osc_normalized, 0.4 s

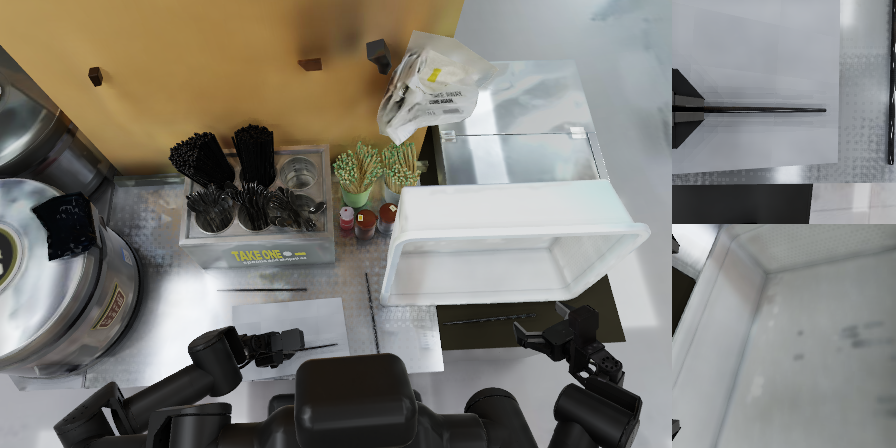R 256 -429 246, 74 32 -59, 37 -93 -3, 107. L 215 151 38, 5 -42 -91, -99 -12 0, 5. Camera 62 10 1297, 38 0 -93, -4 -100 -2

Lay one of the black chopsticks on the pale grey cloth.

[0.000, 0.000, 0.000, 0.000, 0.000, 0.000, -1.00, -0.005, -0.019, -0.059, -0.004, -0.005, -0.024, 1.00]
